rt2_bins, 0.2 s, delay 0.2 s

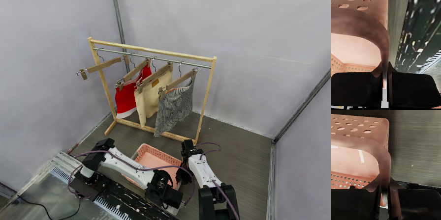R 181 -133 74, 2 17 -99, -3 -99 -17, 10. L 73 -30 72, 15 13 -98, -99 3 -15, 6. Camera -139 -221 909, 63 33 -71, 46 -89 -1

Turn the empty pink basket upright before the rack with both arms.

0 128 128 125 128 128 129 255 128 128 125 128 128 128 255
